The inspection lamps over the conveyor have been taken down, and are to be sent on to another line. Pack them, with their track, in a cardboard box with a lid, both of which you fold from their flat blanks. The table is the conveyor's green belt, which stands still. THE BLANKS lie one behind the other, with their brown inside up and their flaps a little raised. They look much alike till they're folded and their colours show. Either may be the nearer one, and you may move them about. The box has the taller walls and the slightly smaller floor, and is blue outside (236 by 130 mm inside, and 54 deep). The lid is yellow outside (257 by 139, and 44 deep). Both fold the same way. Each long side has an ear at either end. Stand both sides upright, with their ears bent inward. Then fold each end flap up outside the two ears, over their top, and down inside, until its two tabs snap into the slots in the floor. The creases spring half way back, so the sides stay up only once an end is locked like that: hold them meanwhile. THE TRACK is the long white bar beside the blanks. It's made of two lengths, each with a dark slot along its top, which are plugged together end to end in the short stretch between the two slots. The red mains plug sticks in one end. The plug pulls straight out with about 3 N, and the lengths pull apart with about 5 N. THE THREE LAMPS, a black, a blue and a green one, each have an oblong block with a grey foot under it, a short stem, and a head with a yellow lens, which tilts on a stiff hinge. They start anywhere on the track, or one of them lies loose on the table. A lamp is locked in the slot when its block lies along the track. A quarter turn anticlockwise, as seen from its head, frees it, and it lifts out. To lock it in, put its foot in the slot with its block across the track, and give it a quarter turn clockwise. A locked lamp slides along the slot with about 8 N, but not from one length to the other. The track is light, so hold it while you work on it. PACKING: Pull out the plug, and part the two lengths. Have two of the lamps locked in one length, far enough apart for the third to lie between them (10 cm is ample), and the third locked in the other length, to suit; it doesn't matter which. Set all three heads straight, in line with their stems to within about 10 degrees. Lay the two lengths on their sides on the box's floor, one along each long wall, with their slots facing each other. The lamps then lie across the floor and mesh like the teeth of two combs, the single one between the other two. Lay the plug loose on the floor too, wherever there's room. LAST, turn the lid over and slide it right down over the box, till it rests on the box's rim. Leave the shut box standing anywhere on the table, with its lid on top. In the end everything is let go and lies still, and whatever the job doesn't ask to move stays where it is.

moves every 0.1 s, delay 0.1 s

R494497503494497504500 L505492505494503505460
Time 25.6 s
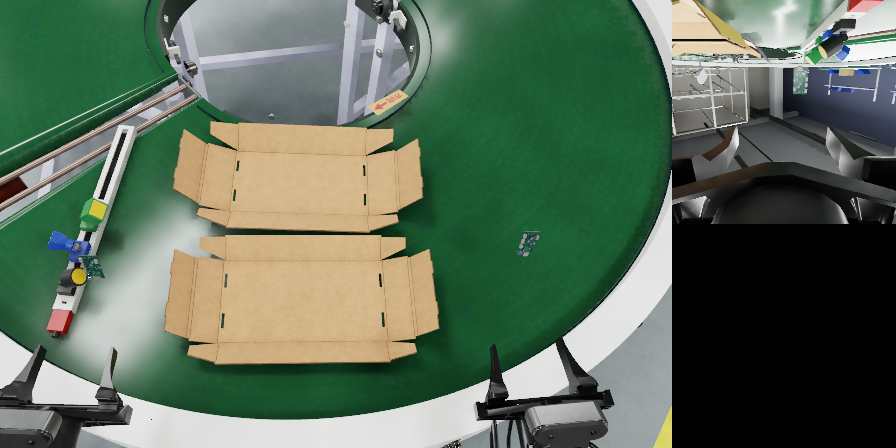C561 R571670301492506599401509492084 L427674297503509600400501503083

R487495507488494507500 L510484509489506509460
R482490510483492510500 L514476514486509513465
R480483512483492511500 L516471517486510515485
R478483514482493511500 L518473520486512515495
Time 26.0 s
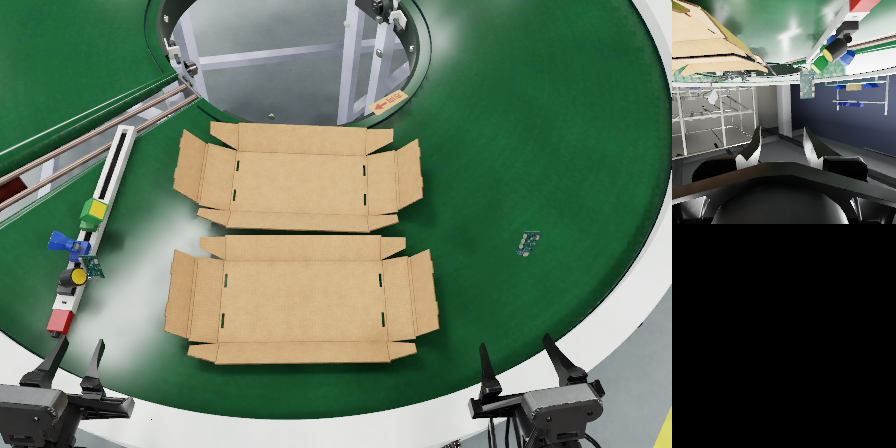C561 R566671303484524596401500483084 L430670301508526596401493511034

R477485516481493510500 L520476522486513515500
R475487518480494509500 L522477524488514514500
R473488519480495508500 L523478524489515513500
R470490520480496506500 L526481525489516511500
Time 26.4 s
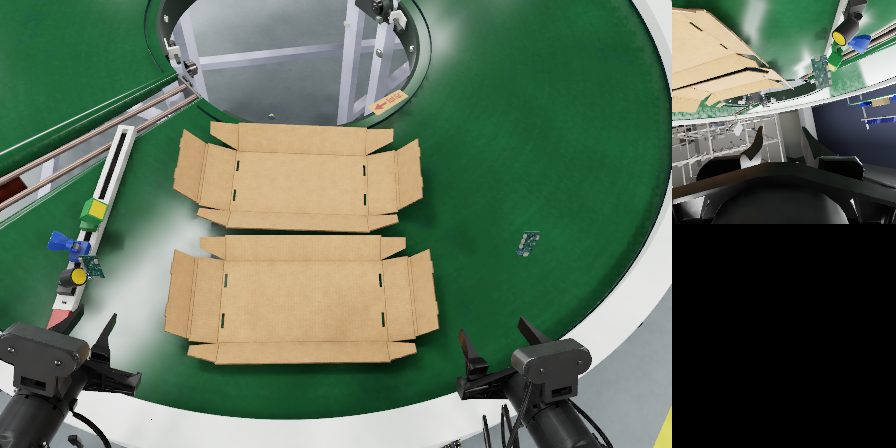C561 R558669307474545586403487477084 L436664308516544588406480527034

R469491520480498505500 L527483526488517510500
R467495521480500502500 L528486526489517509500
R466498521480501500500 L530488525489518509500
R478497515487502500500 L522490516493513506500
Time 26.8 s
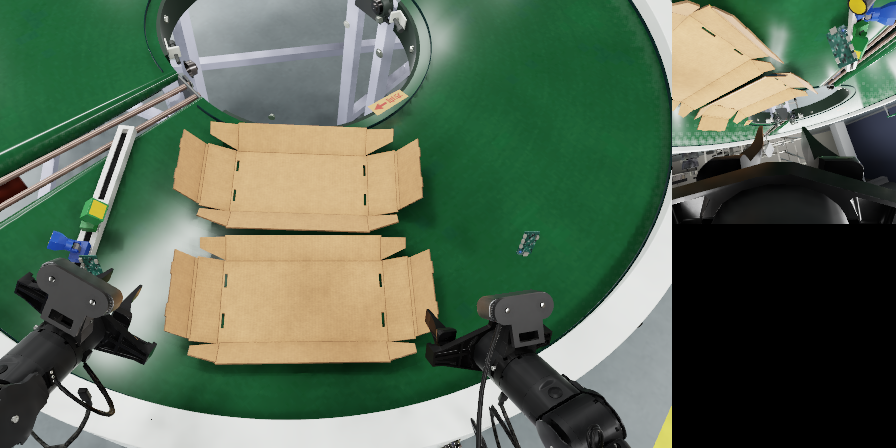C561 R546670312470564570405479479084 L443661318525560576415475547034

R477499513488502498500 L522492513494513504500
R473503513487502496500 L525493514494514504500
R475500512489502496500 L525492512495513503500
R474504511489504495500 L526493512494514503500
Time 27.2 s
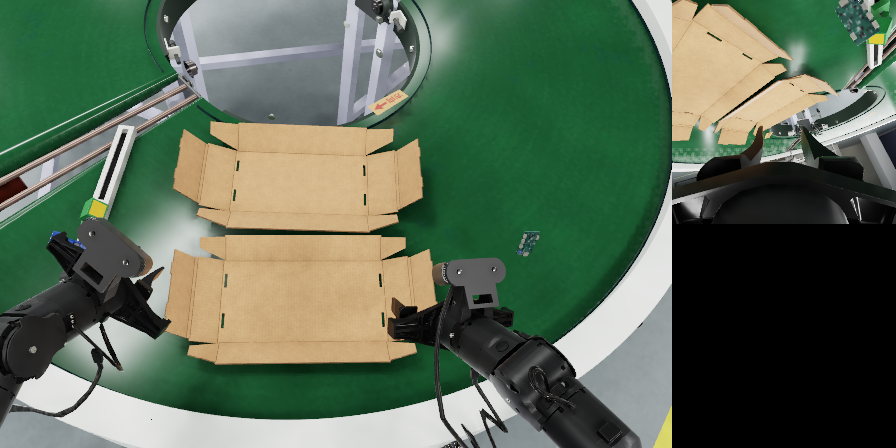C561 R536674316473577558404479483084 L449663325529569566425474561034

R473506510490504493500 L527494511494515503500
R474506509490505493500 L526493510494515502500
R474508507492505492500 L528495509494515502500
R474509505492506490500 L530496509494516502500
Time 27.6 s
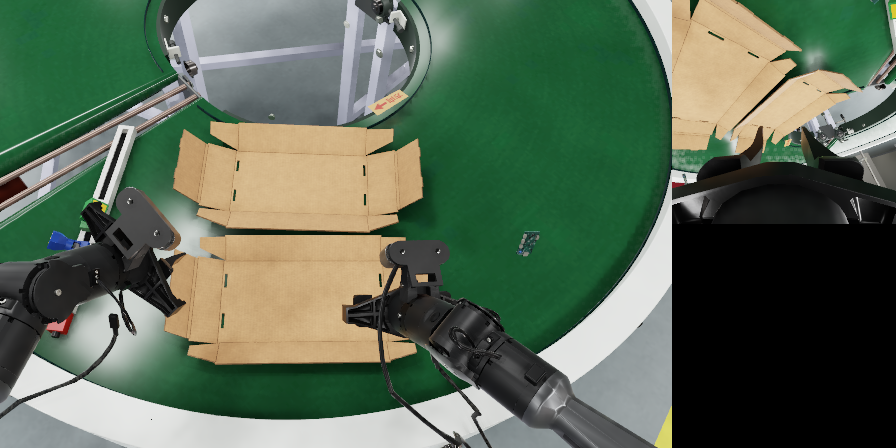C561 R524680318480586548402483489084 L455665332534576556435476572034

R477507504494506490500 L529495506494516501500
R478508502495506489500 L529496505494517501500
R479509500496507488500 L531496504494518500500
R483507500497506488500 L530495502494517500500
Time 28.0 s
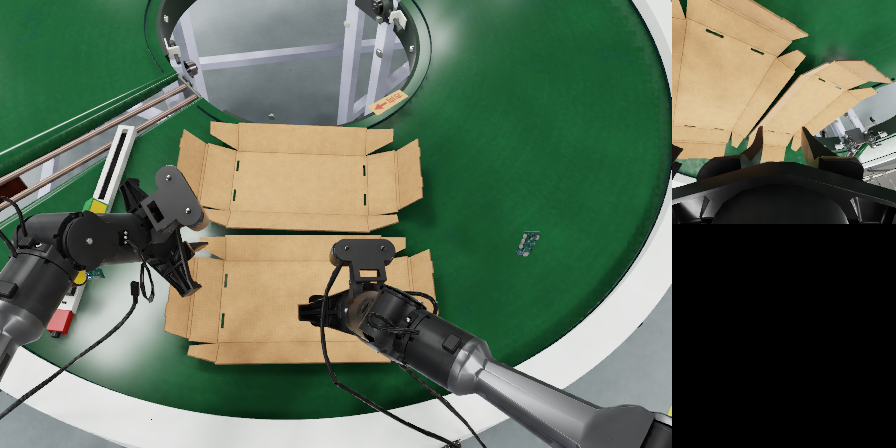C561 R512688317491591540400493494084 L462669339538582543449480584034

R490512501499505490500 L530496500494517499500
R497516502501505492500 L531496499494518499500
R500517502503504494500 L530495497495517498500
R500506504504502497500 L531500498494518498500
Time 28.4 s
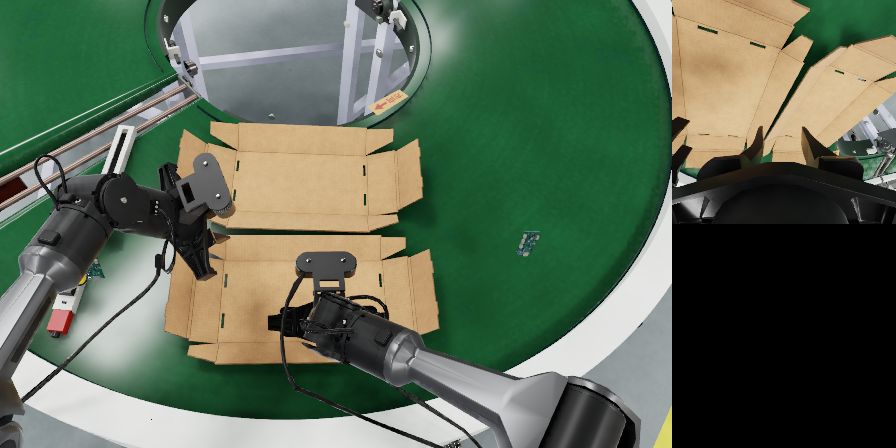C561 R506700316500593536400501498084 L469675345541586530464485592034

R502497505504501498500 L531504499494519498500
R504490506503501498500 L529503497494518498500
R504489505503501498500 L528504496494518497500
R503488505503500499500 L528504496494519497500
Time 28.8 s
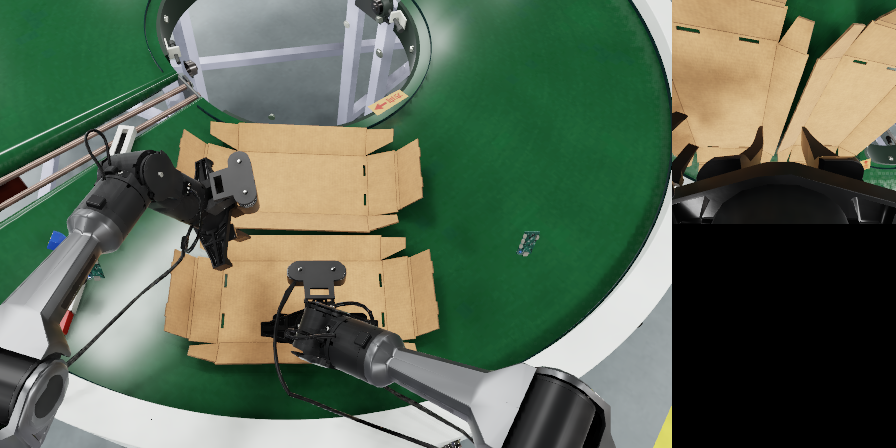C561 R505705316500594535400501497084 L475686350542589517479491597034

R502486506504500500500 L526499494494517497500
R503485506504501500500 L522497490496513496500
R504484505504501499500 L519492487497509495500
R505484504503501499500 L517488487499507495500
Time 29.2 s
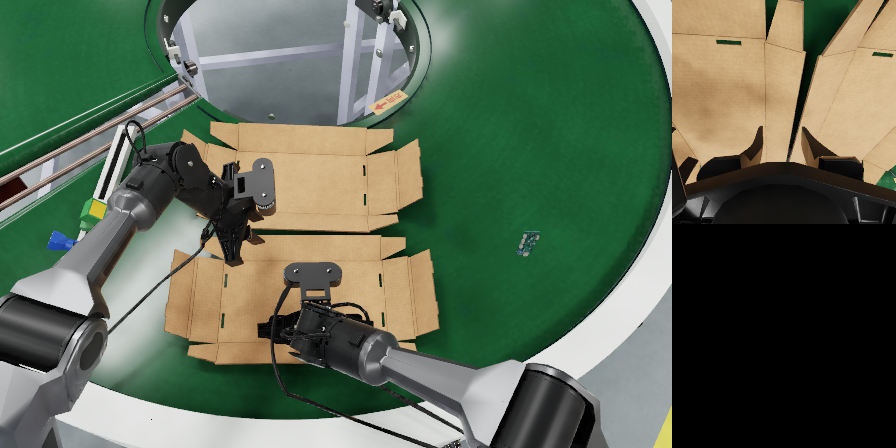C561 R503707316499594535400500497084 L479697353542590506491497600034

R505483504503501499500 L516484489500505495500
R506482505504501499500 L515480490500505494500
R506481505504501499500 L514477489500504494500
R506481505503501499500 L514475489500504494500
